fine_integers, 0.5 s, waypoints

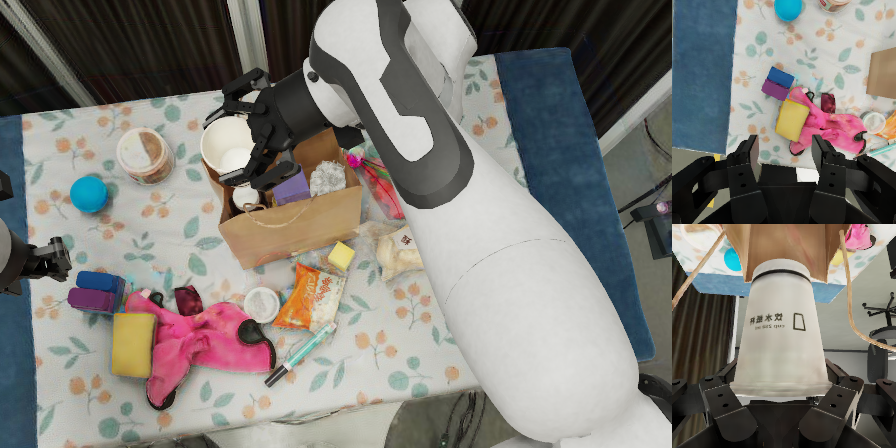R 517 81 361, -22 85 -48, -97 -25 0, 67. L 377 318 323, 0 0 -100, 26 -97 0, 48. Camera 203 -45 1143, 26 -1 -96, -6 -100 0
51741,8129,36085,-17988,13893,10679,6709,37748,31756,32302,31106,4129,-45,4820

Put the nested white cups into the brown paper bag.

51821,7765,31746,-18012,13910,10695,6700,37747,31757,32299,31109,4127,-46,4820
